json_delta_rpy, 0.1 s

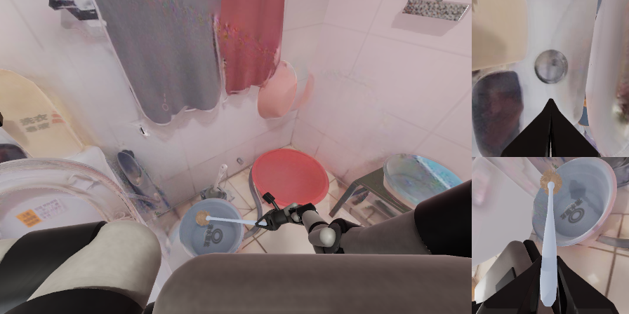R 438 -43 328, 2 79 -62, 64 -49 -59, 18. L 381 663 763, 16 -15 -98, -80 -60 -4, 0. Base. Camera 64 58 1119, 70 0 -72, 1 -100 1

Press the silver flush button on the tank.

{"right": {"position": {"x": -1.1, "y": 1.2, "z": -8.1}, "rotation": {"roll": 0.0, "pitch": 0.3, "yaw": 0.0}, "grip": 0.00}, "left": {"position": {"x": 0.4, "y": 0.0, "z": -7.3}}}
